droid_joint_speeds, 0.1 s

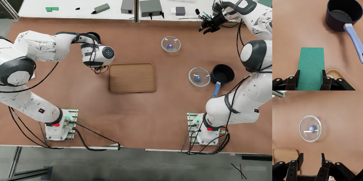R joints -8 10 1 -109 32 115 -18, 604 -487 288, 7 46 -88, -5 -88 -47, 46. L joints -24 5 -20 -139 41 135 -130, 391 250 139, 32 34 -88, 79 -62 5, 50. Camera -224 -22 1153, 38 0 -93, 2 -100 1

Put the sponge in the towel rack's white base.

[-0.03, 0.10, 0.01, -0.05, 0.22, 0.07, -0.17, 0.49, 0.11, -0.09, 0.13, -0.08, -0.16, 0.07, 0.19, 0.89]
